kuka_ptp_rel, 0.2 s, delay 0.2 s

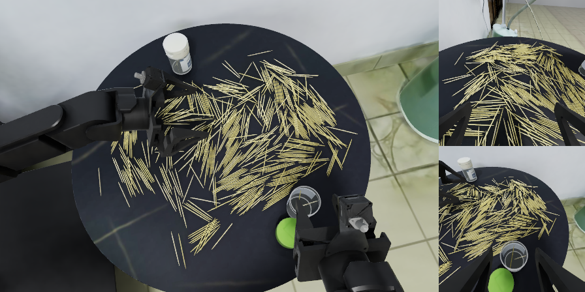R joints -64 15 68 -37 -44 61 7, 582 -8 128, 11 87 -49, 99 -14 -1, 49. L joints -3 -4 1 105 6 1 -33, 447 222 70, 93 -1 -37, 1 -100 4, 99. Camera 453 -77 565, 4 41 -91, 97 -24 -7

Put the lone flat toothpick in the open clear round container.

R: PTP_REL {A1 0.03, A2 0.05, A3 -0.14, A4 -0.20, A5 -0.14, A6 -0.02, A7 0.25}
R: GRIP(50.1)
